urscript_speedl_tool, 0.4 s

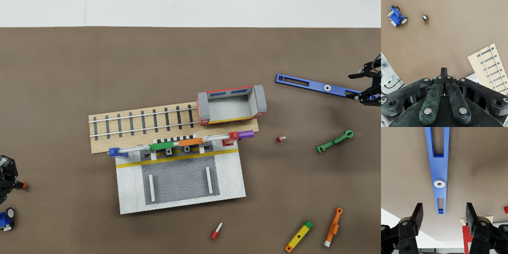R 511 786 250, -51 85 12, -21 1 -98, 60. L -388 615 -38, 0 100 0, 38 0 93, 0. Camera 873, 1 99 15, 100 -1 0

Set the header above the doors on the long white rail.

speedl(in_tool([-0.002, 0.002, 0.004, -0.01, -0.01, 0.00]), a=5) # right
rq_move(80) # right
speedl(in_tool([0.000, 0.000, 0.000, 0.00, 0.00, 0.00]), a=5) # left
rq_move(255) # left
